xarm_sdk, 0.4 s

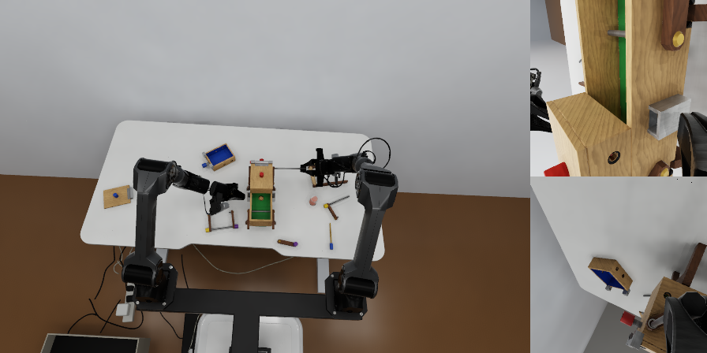R 453 -178 145, 26 72 -64, -90 -5 -43, 15. L 339 60 98, 4 -82 -57, 0 57 -82, 0. Camera -146 -27 1200, 47 0 -89, 5 -100 2
right.set_servo_cartesian([452.6, -178.5, 144.9, -146.4, 39.7, -64.1])
right.set_gripper_position(125)
left.set_servo_cartesian([338.9, 60.1, 97.8, -124.9, 1.1, -178.2])
left.set_gripper_position(0)

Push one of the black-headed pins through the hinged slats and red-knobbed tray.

right.set_servo_cartesian([417.0, -180.1, 159.0, -152.0, 41.5, -68.3])
right.set_gripper_position(0)
left.set_servo_cartesian([339.0, 60.2, 97.6, -125.0, 1.1, -178.2])
